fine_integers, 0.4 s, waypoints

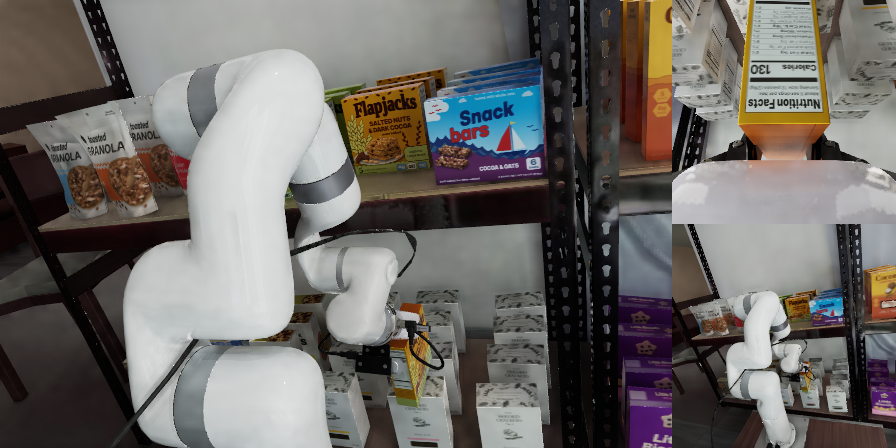R 478 -3 -320, 77 -4 -64, 6 100 0, 40. Camera -271 -237 244, 85 37 -36, 31 -92 -22
47798,-303,-31984,734,22651,-278,3961

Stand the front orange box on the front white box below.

47610,-352,-32201,774,22646,-282,2886
